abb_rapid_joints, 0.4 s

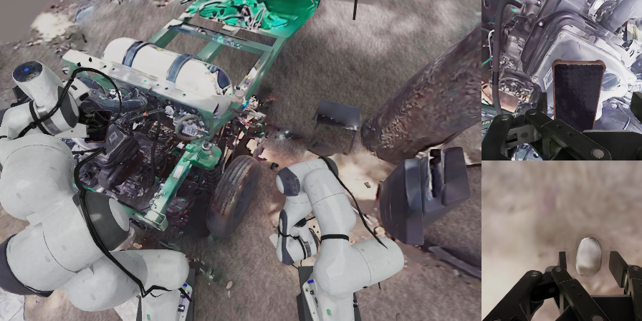R joints 16 83 -1 -130 -2 208 79, 238 -237 18, -10 -2 -100, 89 46 -10, 50. L joints 0 -17 27 -125 6 126 21, 479 560 740, 27 7 -96, -6 100 6, 88. Camera -187 36 1528, 55 -2 -84, -3 -100 1
T_ROB_R: MoveAbsJ [15.6,83.1,-1.0,-130.1,-2.3,208.0,79.2], vmax, fine, tool0;
T_ROB_R: g_MoveTo 50.2;
T_ROB_L: MoveAbsJ [-0.4,-16.8,27.4,-125.2,5.6,126.1,20.6], vmax, fine, tool0;
T_ROB_L: g_MoveTo 88.4;

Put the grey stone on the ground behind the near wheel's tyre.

T_ROB_R: MoveAbsJ [15.6,83.1,-1.0,-130.1,-2.3,208.0,79.3], vmax, fine, tool0;
T_ROB_R: g_MoveTo 10.6;
T_ROB_L: g_MoveTo 88.0;
